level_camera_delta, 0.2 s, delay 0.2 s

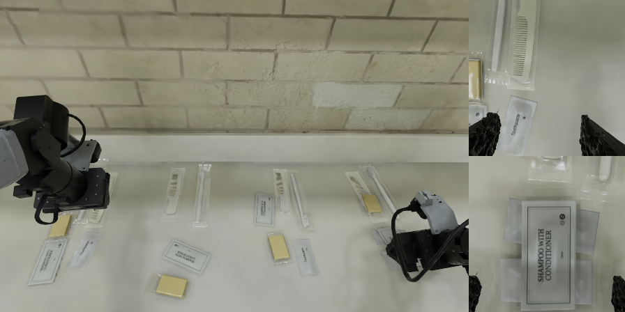R 383 507 270, -8 89 44, 98 1 17, 94. L -270 434 321, -6 92 38, 99 1 13, 58. Camera 548, 2 69 73, 100 -3 0

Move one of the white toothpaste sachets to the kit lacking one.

R500500500500500500501 L443501509506503499501
